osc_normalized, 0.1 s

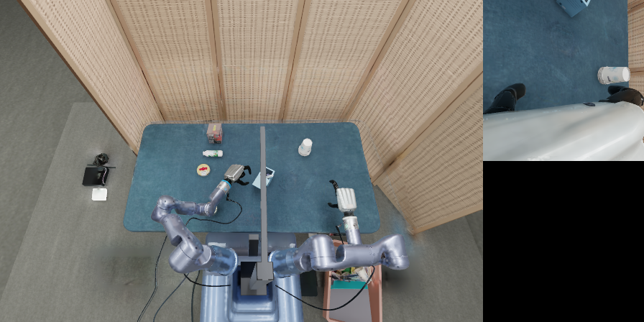R 322 -372 223, 51 41 -75, 82 2 57, 98, tips -2 76 138, -9 158 140, -21 78 98, -34 85 78, -49 82 69. L 435 20 133, 0 -72 -70, 95 -22 23, 41, tips -12 88 125, 1 126 142, 12 80 93, 28 85 80, 45 83 72. Camera -127 32 1411, 46 2 -89, 2 -100 -1

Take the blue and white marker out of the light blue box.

[0.000, 0.000, 0.000, 0.000, 0.000, 0.000, -0.98, 0.000, 0.000, 0.000, 0.000, 0.000, 0.000, 0.000, 0.000, 0.000, 0.000, 0.000, 0.000, 0.000, 0.000, 0.000, 0.008, -0.034, -0.001, -0.007, 0.001, -0.009, 0.23, 0.000, 0.000, 0.000, 0.000, 0.000, 0.000, 0.000, 0.000, 0.000, 0.000, 0.000, 0.000, 0.000, 0.000, 0.000]
